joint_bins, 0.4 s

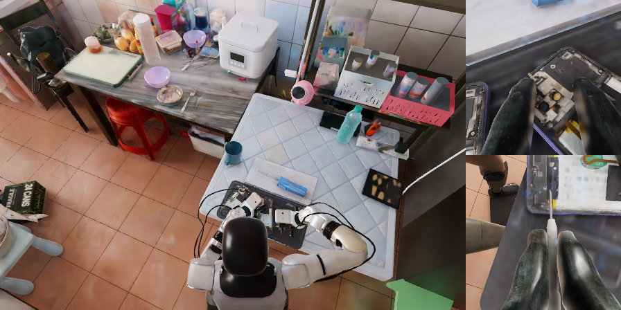R joints -49 -86 59 -21 38 15 43, 217 -147 77, 10 51 -85, 99 -7 8, 7. L joints -36 5 -23 10 1 34 -24, 338 -79 36, 55 -70 -46, -79 -61 0, 27. Camera -160 27 1158, 55 1 -83, -1 -100 -2

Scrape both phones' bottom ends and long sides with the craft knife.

114 147 129 112 133 163 121 0 127 128 128 129 128 127 128 81
